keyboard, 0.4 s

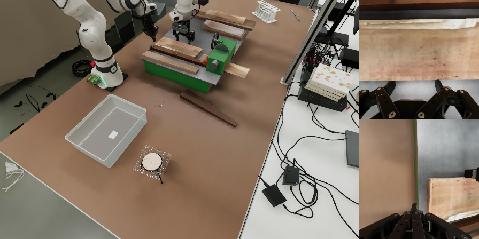R -182 744 1238, 27 95 -15, 83 -31 -46, 0. L 18 759 1210, -2 100 2, -87 -3 49, 87. Camera 868, -1 80 60, 100 1 0

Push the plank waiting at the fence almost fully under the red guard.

L> r1
